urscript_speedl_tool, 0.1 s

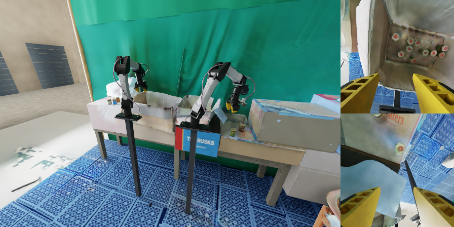R 494 375 984, -11 99 1, 4 1 -100, 64. L -289 288 1299, 5 96 27, 98 0 -19, 64. Camera 767, 0 38 92, 100 0 0

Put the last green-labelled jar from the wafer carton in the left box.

speedl(in_tool([0.103, 0.026, 0.106, 0.05, -0.05, 0.51]), a=5) # right
rq_move(80) # right
speedl(in_tool([0.000, 0.000, 0.000, 0.00, 0.00, 0.00]), a=5) # left
rq_move(81) # left
